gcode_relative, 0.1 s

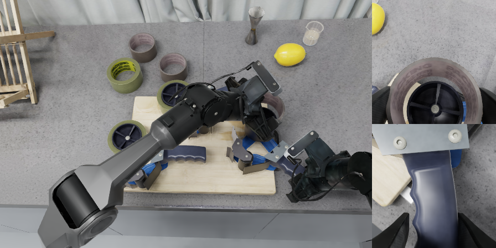R 213 -230 57, 26 23 -94, 60 -80 -3, 42. L 350 -150 135, 37 -63 -69, -89 -46 -5, 81. Camera -3 -19 722, 47 7 -88, 3 -100 -7

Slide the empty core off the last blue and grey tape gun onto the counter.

T1 G91 G1 X0.0 Y0.0 Z0.0 A0.0 B0.0 C0.0 S24.8
T2 G91 G1 X14.2 Y5.9 Z-0.4 A-0.3 B-0.3 C2.4 S70.0
